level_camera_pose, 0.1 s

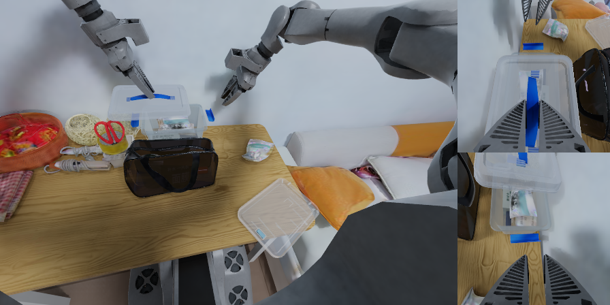R 41 420 687, -42 89 17, -17 -26 95, 30. L -229 371 596, 36 92 16, 29 5 -95, 23. Base. Head -15 49. Camera 633, 10 73 67, 99 -14 0
R510605422458589517483474595030 L443593399536592516529505405023 B500500500 E500500

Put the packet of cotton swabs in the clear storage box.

R512605422451586515485475596024 L449593402536592516528506404019 E500499
